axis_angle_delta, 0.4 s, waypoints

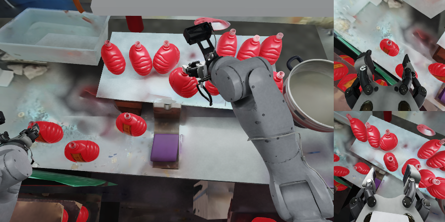R 654 -50 369, 67 31 -68, 42 -91 -1, 79. L 462 527 237, 63 39 -67, 53 -85 0, 79. Camera 245 39 923, 40 0 -92, 1 -100 0

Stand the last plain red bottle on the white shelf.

right position: -0.5 -0.5 0.6; rotation: 0.21 -0.86 -0.46 0.4; gripper: 8.0
left position: 0.0 0.0 0.0; gripper: 8.0
